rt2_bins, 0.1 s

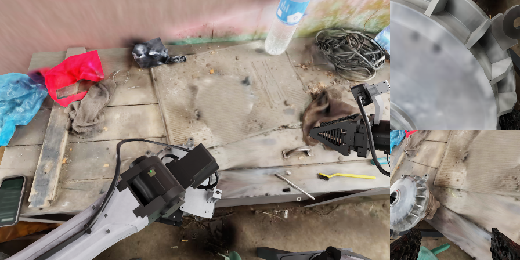R 291 -270 262, 43 67 -60, 41 -74 -53, 60. L 200 59 134, 13 -2 -99, -95 29 -13, 80. Camera 109 17 704, 42 -3 -91, -7 -100 0

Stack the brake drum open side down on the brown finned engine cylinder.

0 128 128 128 128 128 128 91 128 128 126 128 128 128 150
